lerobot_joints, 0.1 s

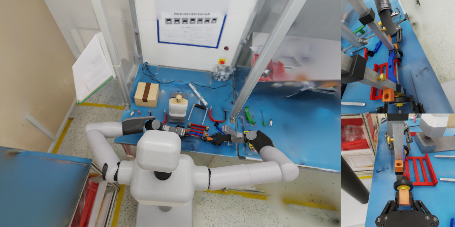R joints -42 103 -1 -92 66 -31 57, 324 -274 29, 12 85 -52, 99 -15 -2, 22. L joints -69 40 93 -114 -30 26 -22, 347 -97 35, 16 -73 -66, -90 17 -40, 49. Camera -199 -34 1173, 52 3 -85, 7 -100 1
{"right_j1.pos": -41.8, "right_j2.pos": 102.8, "right_j3.pos": -1.0, "right_j4.pos": -91.6, "right_j5.pos": 66.5, "right_j6.pos": -30.9, "right_j7.pos": 57.1, "right_grip.pos": 31, "left_j1.pos": -69.1, "left_j2.pos": 39.7, "left_j3.pos": 92.7, "left_j4.pos": -113.7, "left_j5.pos": -30.3, "left_j6.pos": 25.8, "left_j7.pos": -22.0, "left_grip.pos": 70}

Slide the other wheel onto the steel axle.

{"right_j1.pos": -41.8, "right_j2.pos": 102.8, "right_j3.pos": -1.0, "right_j4.pos": -91.6, "right_j5.pos": 66.5, "right_j6.pos": -30.9, "right_j7.pos": 57.1, "right_grip.pos": 0, "left_j1.pos": -69.0, "left_j2.pos": 39.6, "left_j3.pos": 92.6, "left_j4.pos": -113.6, "left_j5.pos": -30.5, "left_j6.pos": 25.7, "left_j7.pos": -22.0, "left_grip.pos": 88}
